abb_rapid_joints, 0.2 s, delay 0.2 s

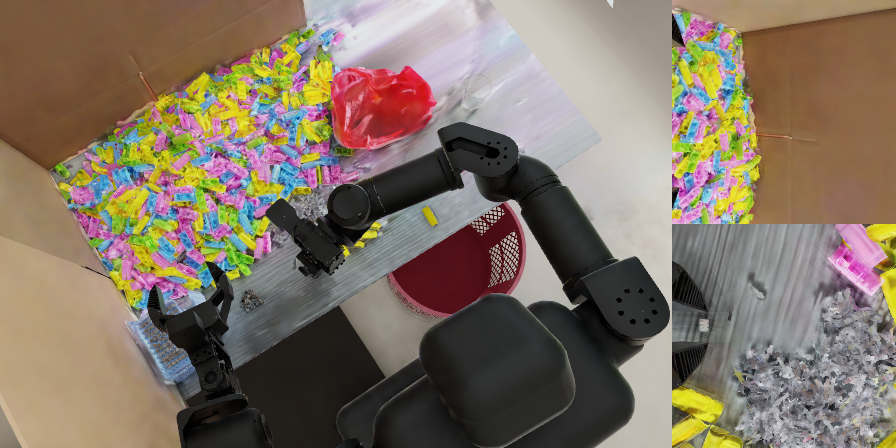R joints -83 -11 101 -84 -163 27 -72, 380 62 28, 0 0 -100, 23 -97 0, 23. L joints 2 20 28 -151 46 75 6, 471 297 252, 94 -14 -30, -14 -99 2, 94. Camera 147 167 1326, 22 -14 -97, -54 -84 -1
T_ROB_R: MoveAbsJ [-83.1,-10.8,101.4,-84.1,-162.6,27.2,-72.1], vmax, fine, tool0;
T_ROB_R: g_MoveTo 23.3;
T_ROB_L: MoveAbsJ [2.5,20.5,28.1,-151.3,46.4,74.9,6.0], vmax, fine, tool0;
T_ROB_L: g_MoveTo 94.4;

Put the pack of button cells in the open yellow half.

T_ROB_R: MoveAbsJ [-82.2,-10.2,102.0,-83.3,-161.5,27.3,-71.2], vmax, fine, tool0;
T_ROB_R: g_MoveTo 20.1;
